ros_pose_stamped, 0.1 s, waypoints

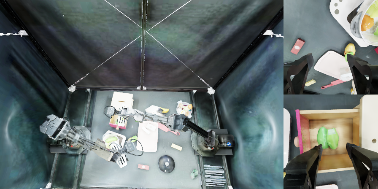R 153 158 99, 14 38 -92, 99 -14 10, 43. L -102 112 143, 14 -26 -95, 87 49 0, 61. Camera -203 10 1244, 43 -1 -90, 1 -100 1
right_pose: {position: {x: 0.1527, y: 0.1578, z: 0.0994}, orientation: {x: -0.733, y: -0.649, z: -0.182, w: 0.095}}
right_gripper: {position: 0.0434}
left_pose: {position: {x: -0.1018, y: 0.1125, z: 0.1431}, orientation: {x: 0.500, y: 0.853, z: -0.078, w: 0.131}}
left_gripper: {position: 0.0612}

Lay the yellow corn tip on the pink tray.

right_pose: {position: {x: 0.1327, y: 0.1234, z: 0.1174}, orientation: {x: -0.726, y: -0.650, z: -0.198, w: 0.105}}
right_gripper: {position: 0.0517}
left_pose: {position: {x: -0.1009, y: 0.1118, z: 0.1435}, orientation: {x: 0.499, y: 0.853, z: -0.077, w: 0.131}}
left_gripper: {position: 0.0613}
